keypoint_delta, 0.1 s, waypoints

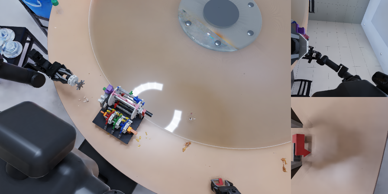R 371 982 -142, 3 95 32, -100 5 -5, 59. L -367 789 346, 83 -27 -50, -52 -1 -86, 26. Camera 1010, 0 95 30, 100 0 0

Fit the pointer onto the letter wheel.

R501500500448502498552497503 L500500500513500522487500477
